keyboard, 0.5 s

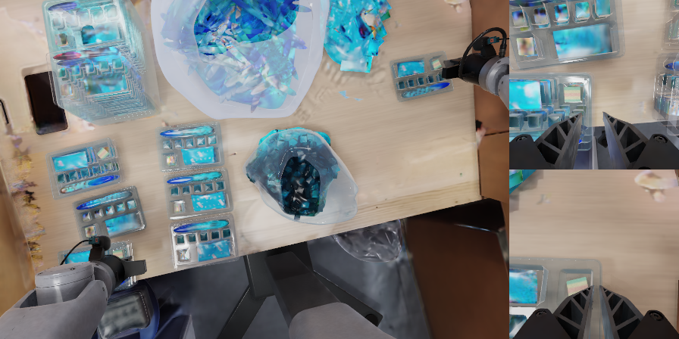R 559 852 331, -11 87 49, 98 0 22, 5. L -237 795 -165, 0 100 0, 99 0 14, 21. Camera 889, 6 100 6, 100 -7 0

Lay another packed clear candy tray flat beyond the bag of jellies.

R> r1 x4 L> f5 w1
